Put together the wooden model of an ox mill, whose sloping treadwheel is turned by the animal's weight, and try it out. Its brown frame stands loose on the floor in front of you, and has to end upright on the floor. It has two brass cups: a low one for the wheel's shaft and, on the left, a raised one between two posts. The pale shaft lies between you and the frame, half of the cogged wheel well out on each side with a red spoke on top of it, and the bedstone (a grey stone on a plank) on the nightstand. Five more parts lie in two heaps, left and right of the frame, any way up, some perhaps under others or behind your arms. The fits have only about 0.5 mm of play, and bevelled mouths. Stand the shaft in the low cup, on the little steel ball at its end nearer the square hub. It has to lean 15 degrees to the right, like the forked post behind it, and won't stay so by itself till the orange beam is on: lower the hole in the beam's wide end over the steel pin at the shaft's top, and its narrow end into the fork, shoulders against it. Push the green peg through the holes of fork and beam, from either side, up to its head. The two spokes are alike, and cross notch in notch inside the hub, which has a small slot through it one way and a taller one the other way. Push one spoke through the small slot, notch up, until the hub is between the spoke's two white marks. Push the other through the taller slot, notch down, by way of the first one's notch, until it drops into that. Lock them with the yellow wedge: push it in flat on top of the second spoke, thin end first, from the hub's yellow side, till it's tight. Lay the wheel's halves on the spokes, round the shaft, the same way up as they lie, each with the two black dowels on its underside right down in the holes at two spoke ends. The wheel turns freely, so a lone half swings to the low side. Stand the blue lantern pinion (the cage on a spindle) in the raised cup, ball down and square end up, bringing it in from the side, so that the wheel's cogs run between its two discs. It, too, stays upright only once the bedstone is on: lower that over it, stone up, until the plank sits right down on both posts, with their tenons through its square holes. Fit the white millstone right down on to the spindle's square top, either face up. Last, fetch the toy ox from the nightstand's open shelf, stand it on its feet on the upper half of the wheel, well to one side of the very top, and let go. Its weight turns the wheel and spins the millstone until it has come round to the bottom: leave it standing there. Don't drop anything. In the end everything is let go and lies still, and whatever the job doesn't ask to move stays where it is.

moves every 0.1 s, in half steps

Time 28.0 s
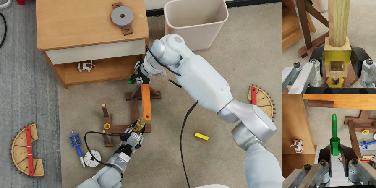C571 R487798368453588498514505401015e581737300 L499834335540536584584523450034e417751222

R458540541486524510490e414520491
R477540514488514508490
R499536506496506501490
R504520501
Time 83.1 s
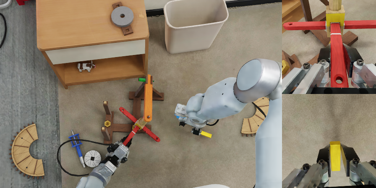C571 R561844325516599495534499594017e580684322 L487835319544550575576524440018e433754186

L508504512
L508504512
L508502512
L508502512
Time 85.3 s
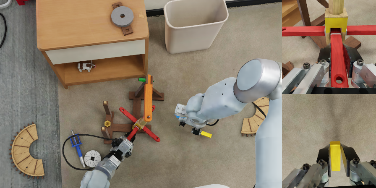C571 R561844325516599495534499594017e580684322 L491838325545548575576523440018e437757191

hold
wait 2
R485496491497494504490 L500502500500498500514
R471492483495486505490 L500502500500498500514
R441482465490472510490 L498500498500500500512
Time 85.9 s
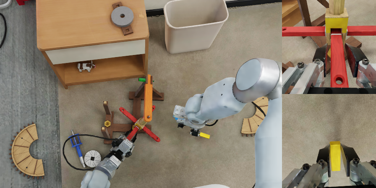C571 R557842323513599494526503596018e578683322 L491838325544548576577523440029e437757191

R417476451487460514490 L495498491
R399470441485450516490 L487488479
R387468437485444518490 L483478471
R380468444491442519490e459490501 L471472456500500502500
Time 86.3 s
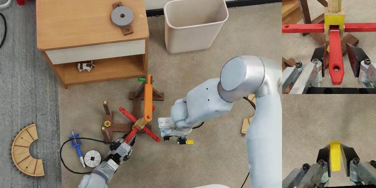C571 R539837312506599487494513599018e569678323 L489836321545549575576523440031e435755188

R379468450495440519490e470500499 L465466443501502504500
R369470459498442520490 L457466423500512512540
R367470468505442519490 L453466410498522520540
R369470493517444517490e458506495 L446472401499532530540
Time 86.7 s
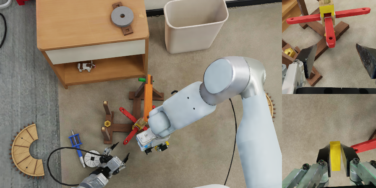C571 R512831305498600491446506584018e557677322 L479830303547555569565531431067e421742177

R370472510524448516490e474518495 L448478393500540536538
R375484516525460519490 L443482396499544540527
R387492529529464517490 L441484406497544540514
R423510533525476510490e498554498 L427492440496544536500
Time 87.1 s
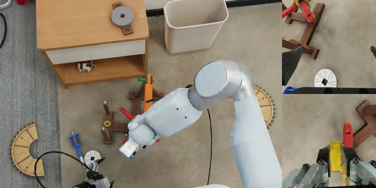C571 R491828310488599508425486565018e553681321 L468828284548568555534543416099e404724175

R447524525517488509490e505560497 L414498469496546534500
R477530516507496505490 L389506509496546534500
R496528509 L377512529494546533500
R501516506e516530499 L369514542496546534500
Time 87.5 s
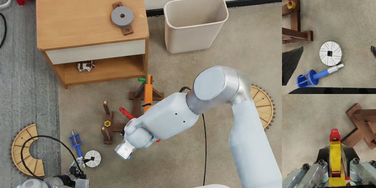C571 R485833314483598514422478559018e554690321 L445831282545584532487541410099e392715188

R500506502e522528500 L371516542496544534500
R496502497 L371516542494544533500
R496500499 L373514542494544533500
L372514546494544532500
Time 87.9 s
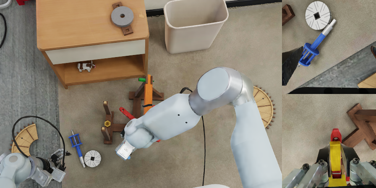C571 R485833314483598513422478559018e557693321 L419834288530594514448529420099e390718201

Re516518499 L377516543495544530500
Re520522500 L374514545494542532500
L375514541492542531500e464442611
L374514537492546533500e458406633
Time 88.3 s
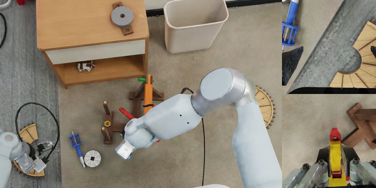C571 R485833314483598513423478560018e559695321 L397838297514599504422513439099e388717218

L353518529489552539500e471402641
L347514528489552539500e489420632
Re519520497 L343510529491550539500e502440616
Re521522498 L374502524492536531500e508464581
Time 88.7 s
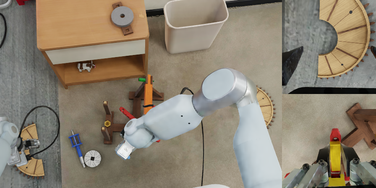C571 R484833314483598514422478559018e560696321 L376841302494600498407494464099e386705237

L423498513495518517500
L473502503497508506500
L494502499
hold
